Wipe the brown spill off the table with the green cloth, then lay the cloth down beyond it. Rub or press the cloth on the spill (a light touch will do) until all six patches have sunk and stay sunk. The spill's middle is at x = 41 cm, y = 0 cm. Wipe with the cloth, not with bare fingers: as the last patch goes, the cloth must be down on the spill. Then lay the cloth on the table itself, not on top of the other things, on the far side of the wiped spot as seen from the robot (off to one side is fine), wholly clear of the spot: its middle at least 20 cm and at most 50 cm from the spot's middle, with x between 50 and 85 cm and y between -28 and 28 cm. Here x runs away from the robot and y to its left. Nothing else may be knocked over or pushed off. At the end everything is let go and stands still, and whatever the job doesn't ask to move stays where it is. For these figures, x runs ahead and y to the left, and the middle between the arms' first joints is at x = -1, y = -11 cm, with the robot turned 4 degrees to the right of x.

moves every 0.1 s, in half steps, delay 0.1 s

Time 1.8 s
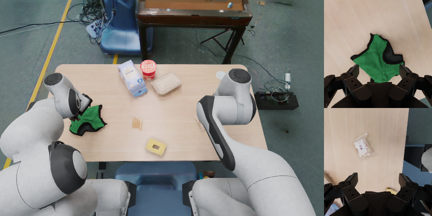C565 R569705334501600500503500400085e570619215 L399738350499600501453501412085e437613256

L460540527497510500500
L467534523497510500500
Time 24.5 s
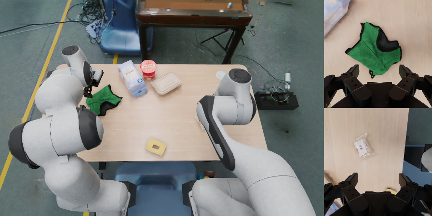C565 R569705334501600500503500400085e570619215 L410737384499600500480500402084e440620283

done
